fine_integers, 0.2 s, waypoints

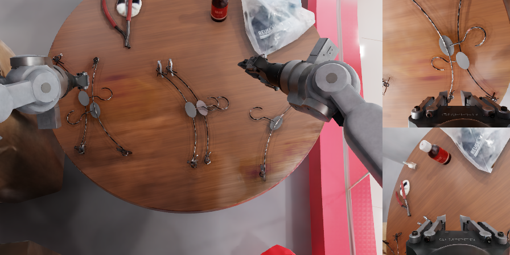R 654 -57 148, 50 50 -71, -17 -74 -65, 24. L 589 336 97, 54 0 -84, -14 99 -9, 23. Camera 100 -13 1036, 39 6 -92, 15 -99 0
65368,-5666,14832,-23914,4435,-5651,2438,58928,33554,9711,-2124,25655,-633,2323

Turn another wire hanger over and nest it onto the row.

65379,-5688,14819,-23922,4426,-5645,2514,59000,33757,8975,-2203,25667,-619,2448
